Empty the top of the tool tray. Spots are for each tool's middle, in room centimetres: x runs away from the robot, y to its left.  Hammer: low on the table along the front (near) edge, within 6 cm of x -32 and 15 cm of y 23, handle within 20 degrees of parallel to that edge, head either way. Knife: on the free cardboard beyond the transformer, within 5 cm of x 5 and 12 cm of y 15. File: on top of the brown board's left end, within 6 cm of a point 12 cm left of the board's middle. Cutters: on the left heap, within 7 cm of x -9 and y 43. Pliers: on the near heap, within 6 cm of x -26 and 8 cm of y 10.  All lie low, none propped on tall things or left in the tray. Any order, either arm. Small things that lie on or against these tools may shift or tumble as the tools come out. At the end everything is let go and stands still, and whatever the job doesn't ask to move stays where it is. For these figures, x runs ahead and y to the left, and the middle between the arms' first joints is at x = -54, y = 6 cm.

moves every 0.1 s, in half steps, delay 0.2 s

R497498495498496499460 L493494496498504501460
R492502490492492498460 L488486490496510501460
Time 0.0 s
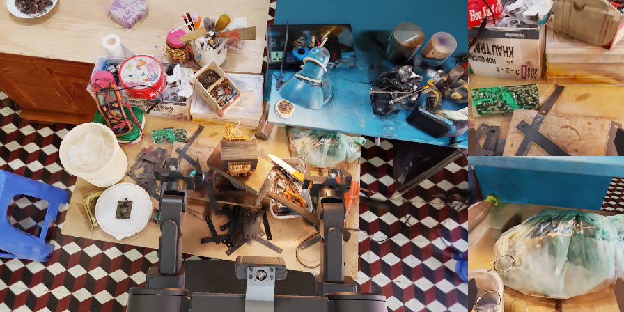C570 R574781347503536593600498497099e583791230 L461778352506534594600500494099e443791236

R489494480487484494460 L467468483490518506460
R485488473486476492481 L449450475487524509476
R482480468486472490500 L435432474490528512492
R478482467484470489500 L434428476492528512500
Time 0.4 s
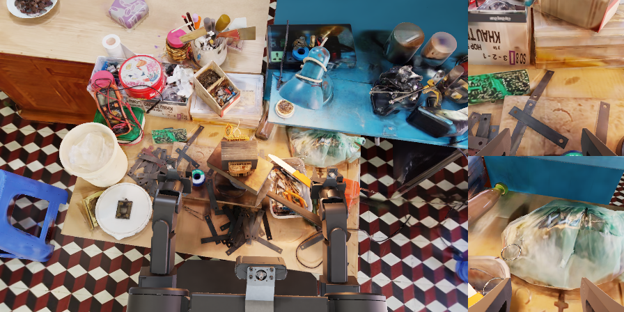C570 R572781344497543590600496506047e587790230 L460779349517544588598497483047e435789236

R476482468482470489500 L439434475490528512500
R477480471484470489500 L445440474489530511500
R476474475486470490500 L452450478492530512500
R477478471484470489500 L459462483495530511500
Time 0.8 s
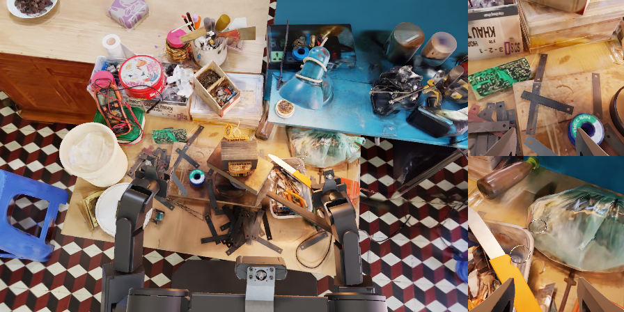C570 R568780337482556581596491527045e598786231 L449770342535555576592497460042e414779238

R476478473484470489500 L469482483495530509500
R476478473484470489500 L468490487495530509500
R476478473484470489500 L470490488493530509500
R477480471484470489500e568452546 L470490490495530509500
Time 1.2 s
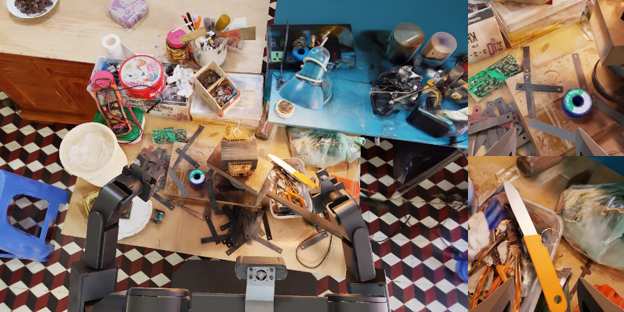C570 R563776331470567568587490549045e608781236 L445763336549560563579500438042e398766239

R477482471484470489500e575440550 L476490489495532509500
R482486468483468485500 L478498488493532509500e449426519
R477484471484470489500 L478496488493532509500e452424522
R478486475486474492500e544448552 L476498489493526509500
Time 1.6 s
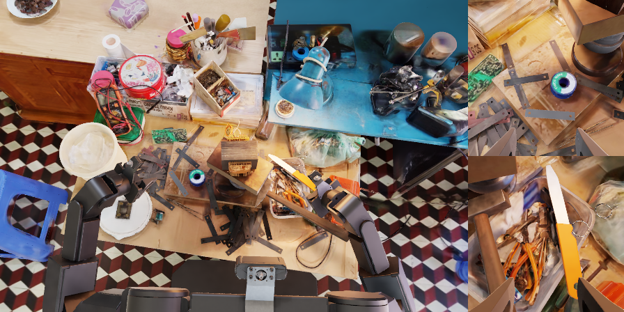C570 R559773325462577551574492567045e620772245 L442760332560564548561502421042e388754241

R484488483489482493500e550442545 L482498497495518505500
R496492484492484490500 L488500497495514503500
R486494484491484495500 L488500497497514503500
R485496486491486495500e524460532 L488496497497512503500
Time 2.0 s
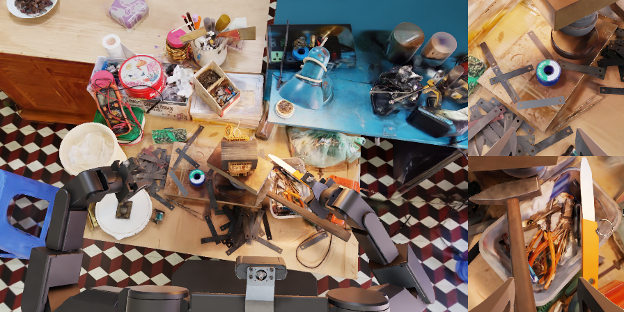C570 R556771320460584537562495578045e628763253 L439759329565568534546501411042e382743245

R489494489493490496500e532448534 L488496497497512503500e484462512
R501498490496492493500 L490498497499510504500e487464511
R493498488495490496500 L488498499499508504500
R490496485492488498500e517462528 L492496498499510502500
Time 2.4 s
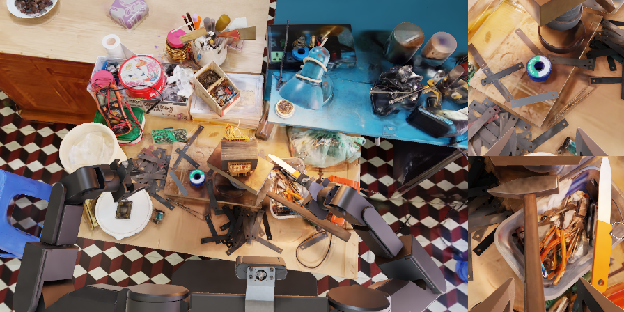C570 R554770318460587530555497583045e632756259 L438758327567570526537500407042e380738247

R493496494494494498500e518462526 L494498500498506501500
R506500500498498493500 L493498504
R499502498 L495500503
R497502497
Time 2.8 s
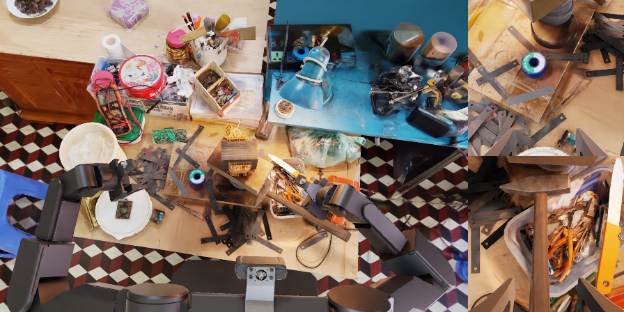C570 R553769316459588525550499586045e635751262 L437758327567571522532500405042e378735249

hold
hold
hold
hold
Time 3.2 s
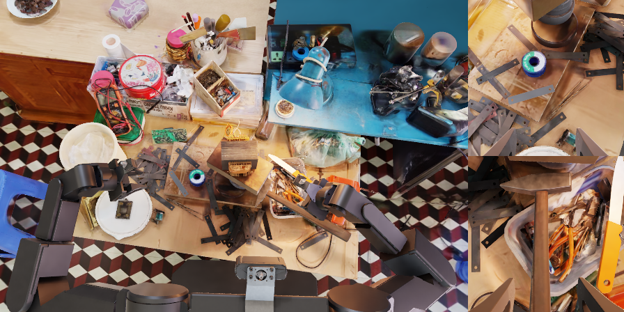C570 R553769316460588525550499587045e635751262 L437758327567571522532499405042e378735249

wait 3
R491518504
R481536507
R472558513e489506516
R468576512e489506518
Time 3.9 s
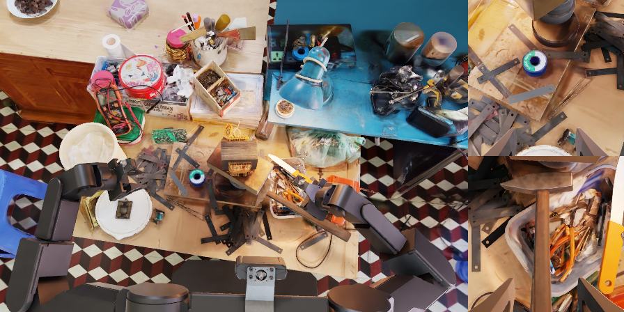C570 R552770316460588525550498587045e635751263 L437758327567571522532499405042e378734249

R478576511
R478566519
R473562515
R477562508e482514512
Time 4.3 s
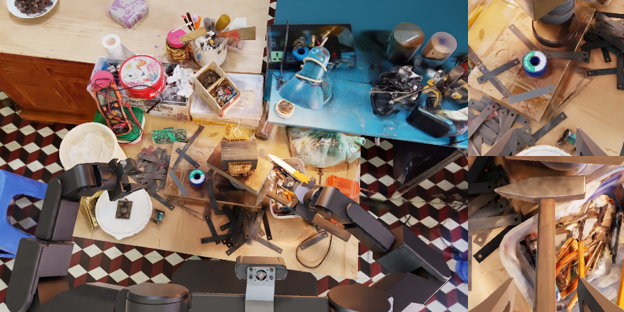C570 R546781319459588525549498587045e632753266 L437758327567571522532499405042e378734249

R485558502e490508508
R496538501
R495524511
R491524510
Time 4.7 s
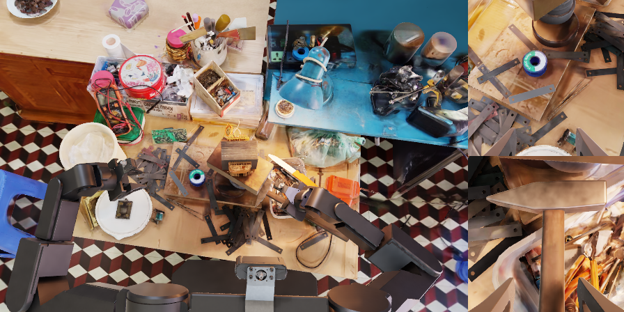C570 R541791320459588523549500587045e629756268 L437758327567571522532499405042e378734249

R492526508500504500500
R494524507
R493524502e494502507
R494526500e494502507
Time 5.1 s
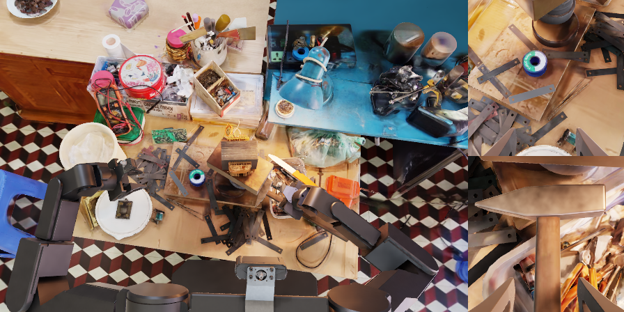C570 R540793322459588525550499587045e627757269 L437758327567571522532499405042e378734249

R496524501
R499518512
R496514507
R498510506
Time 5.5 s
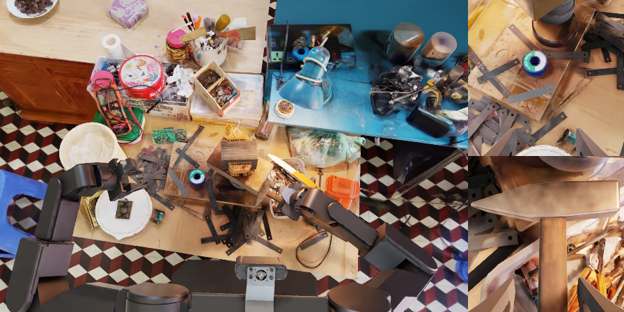C570 R539796321459588524550500586045e627757270 L437758327567571522532499405042e378734249

R500506506
R500506506
R499506504
R499506504
R499504502
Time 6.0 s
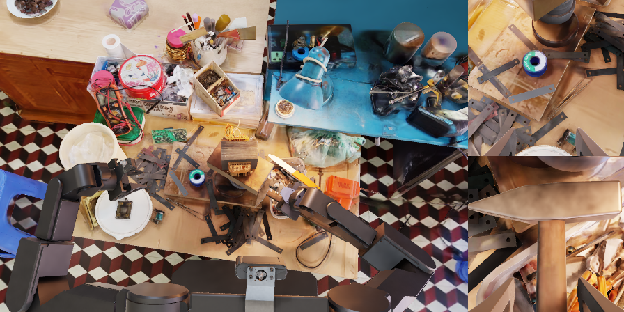C570 R539797322459588524551500586045e626758270 L437758327567571522532499405042e378734249

hold
hold
hold
hold
